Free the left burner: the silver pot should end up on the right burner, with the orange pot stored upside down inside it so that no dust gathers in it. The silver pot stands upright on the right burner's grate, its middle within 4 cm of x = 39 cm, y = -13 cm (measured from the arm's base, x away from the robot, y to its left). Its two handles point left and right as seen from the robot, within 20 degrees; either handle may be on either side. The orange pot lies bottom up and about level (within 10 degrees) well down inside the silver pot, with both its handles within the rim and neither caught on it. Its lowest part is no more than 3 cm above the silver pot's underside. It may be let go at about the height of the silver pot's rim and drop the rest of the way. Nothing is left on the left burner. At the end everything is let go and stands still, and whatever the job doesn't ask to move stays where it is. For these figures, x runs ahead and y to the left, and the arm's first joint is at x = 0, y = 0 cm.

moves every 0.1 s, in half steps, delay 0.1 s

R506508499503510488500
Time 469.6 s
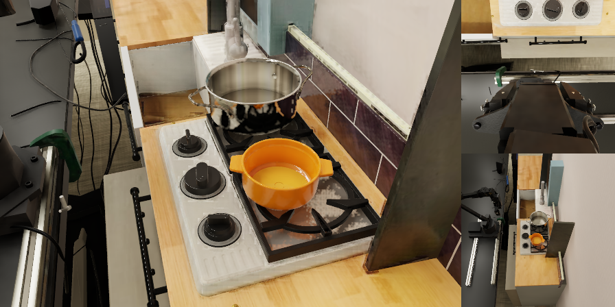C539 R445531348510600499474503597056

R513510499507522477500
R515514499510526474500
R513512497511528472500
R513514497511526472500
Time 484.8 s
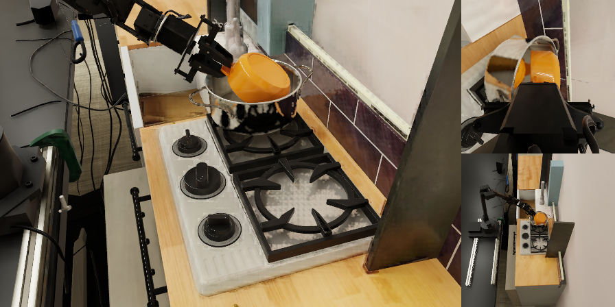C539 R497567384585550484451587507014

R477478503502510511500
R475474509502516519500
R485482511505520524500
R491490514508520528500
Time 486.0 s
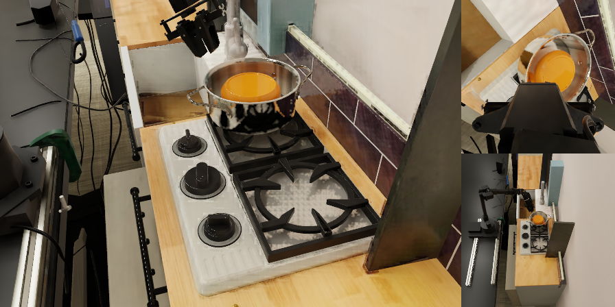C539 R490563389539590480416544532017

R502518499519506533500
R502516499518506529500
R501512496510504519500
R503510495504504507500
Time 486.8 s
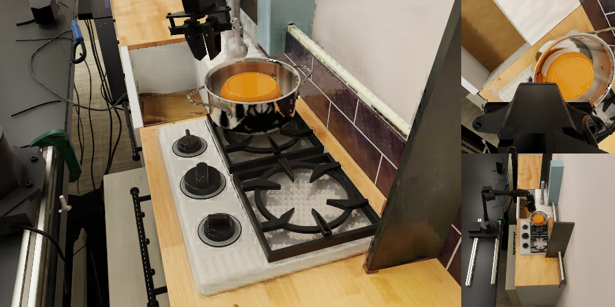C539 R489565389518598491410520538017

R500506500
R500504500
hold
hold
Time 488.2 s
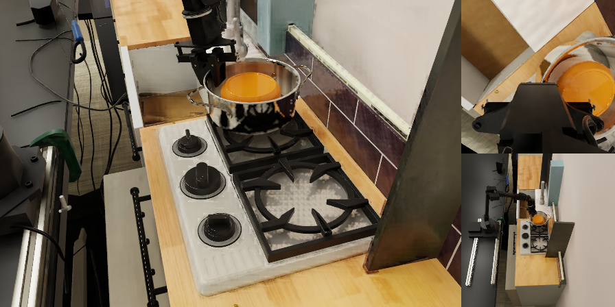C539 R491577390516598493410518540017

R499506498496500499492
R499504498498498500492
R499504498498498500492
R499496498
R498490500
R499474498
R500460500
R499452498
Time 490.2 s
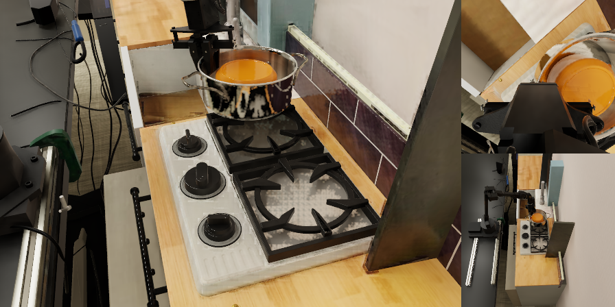C539 R489571388511599490410515541009

hold
hold
hold
R502496490500494498492
R503498480500488500492
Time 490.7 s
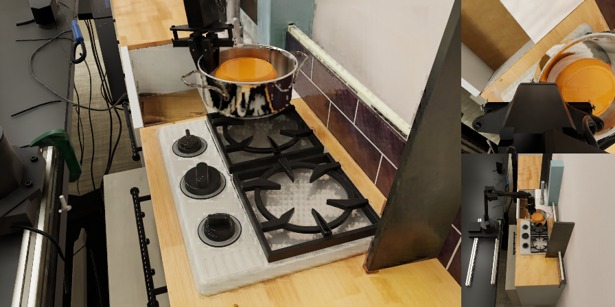C539 R489570388512599490410515541009

R502496464500478500492
R504500446500474500492
R509502434502472500492
R510502430504470501492
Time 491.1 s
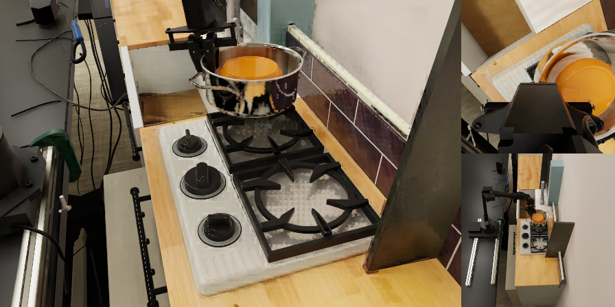C539 R490568382513599491403514520009

R512500429504470499492
R514500431504470499492
R516498432506470499492
R518502432506470501492
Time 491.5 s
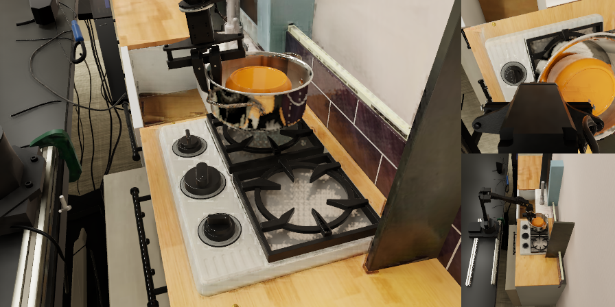C539 R491568370511599496401511494009

R520502433506472499492
R520502433504472499492
R522504431506472499492
R524506432506472499492
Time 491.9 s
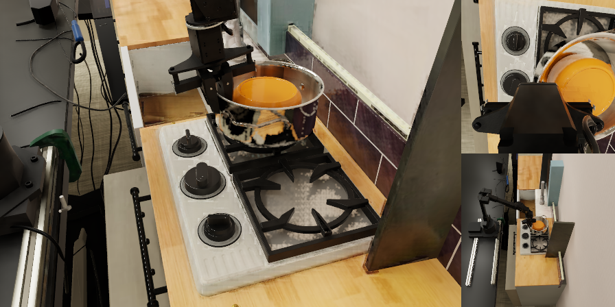C539 R494567356510600501408510462009

R528508431507474497492
R530512431508472500492
R531516429508472502492
R535516430508474502492
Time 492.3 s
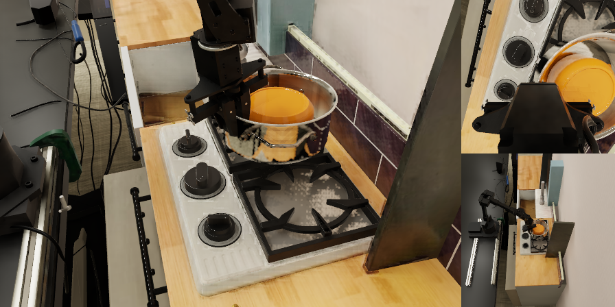C539 R499567343509599506423511437009

R524516460510490502492
R523520462510488502492
R529522455510474502492
R526538467510482502492
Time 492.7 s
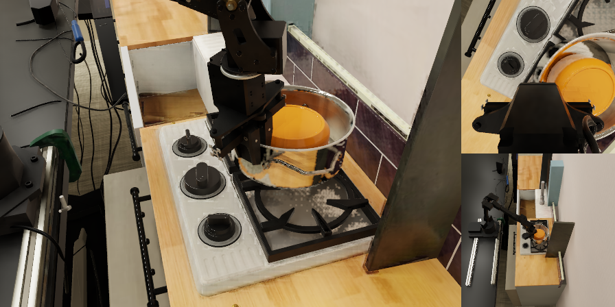C539 R504568332507599509437511423009

R514554476510498502492
R506556491508500502492
R503554503508504500492
R501548513510504500492
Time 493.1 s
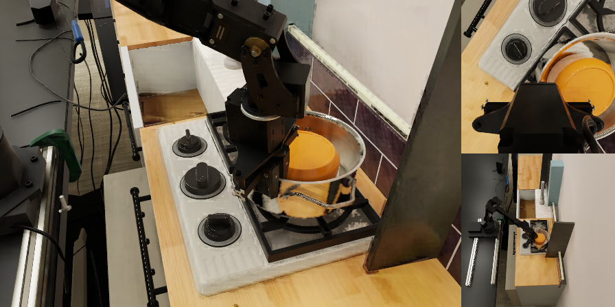C539 R507574327507599510442512419009

R497544514511504505492
R497532512509504504514
R496528509507504504511
R493528511507504504508
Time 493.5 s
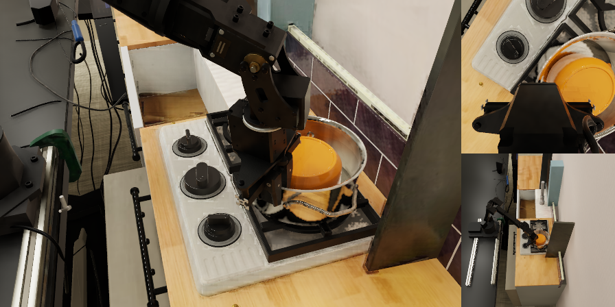C539 R508577327509599511442514419011

R489534512508502508500
R487536511508502510500
R487536511508502510500
R488514507506502508500
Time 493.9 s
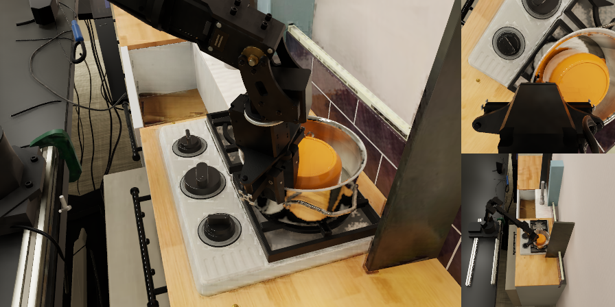C539 R509575327512599512442517420019

R493492504504502507500
R493462503503500507500
R490438500
R484420496500500500515
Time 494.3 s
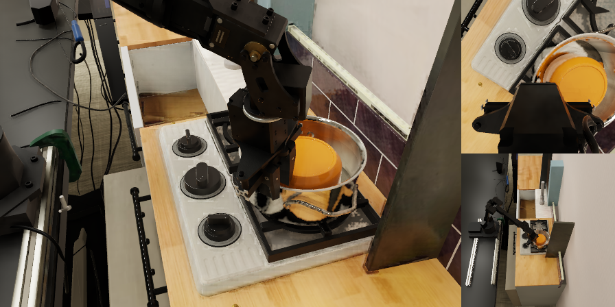C539 R508574328509599514442516420019

R475412494499500498515
R474432496500502500514
R479456493500502502508
R487482493
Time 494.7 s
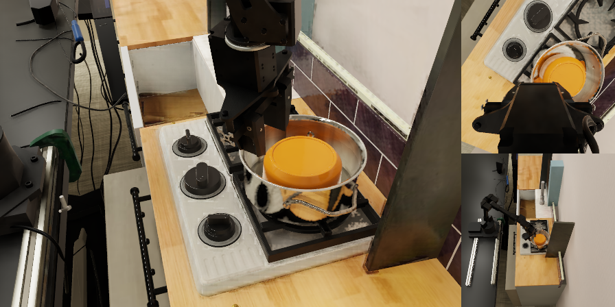C539 R505557328510598514443517420037

R493496494
R495502497
R495502497
R495502497
R495502495
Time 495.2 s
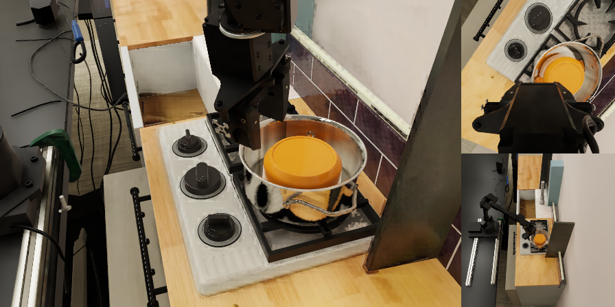C539 R504556328510598514442518420039

R497502497
R497502497
hold
hold
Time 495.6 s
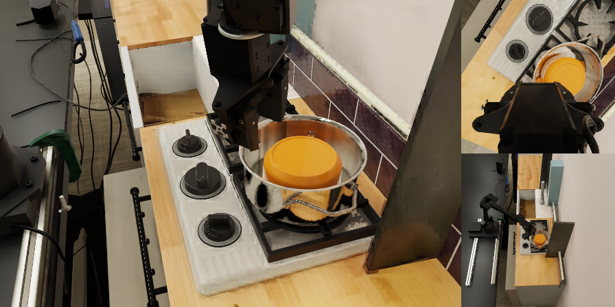C539 R504556327509598515442517420039

hold
hold
hold
hold
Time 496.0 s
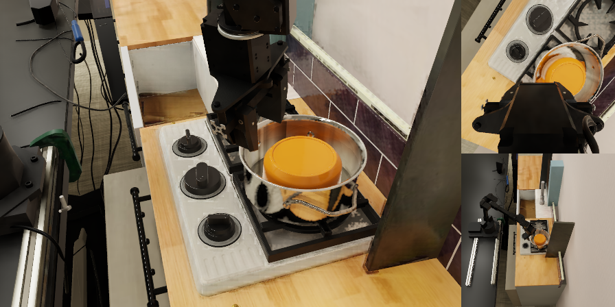C539 R504556327509598515442517421039

hold
hold
hold
hold
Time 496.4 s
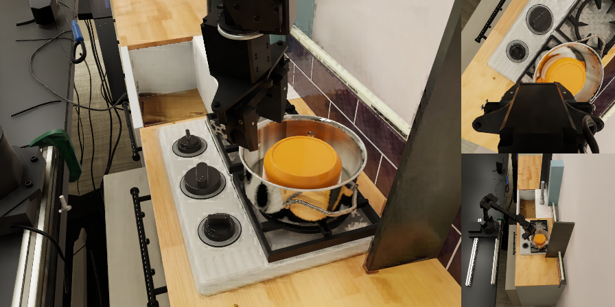C539 R504556327509598515442517421039

hold
hold
hold
hold
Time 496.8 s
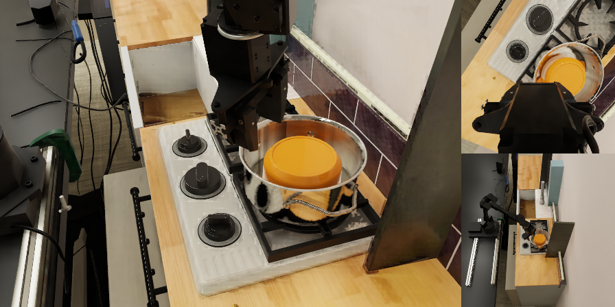C539 R504556327509599515442517421039

done
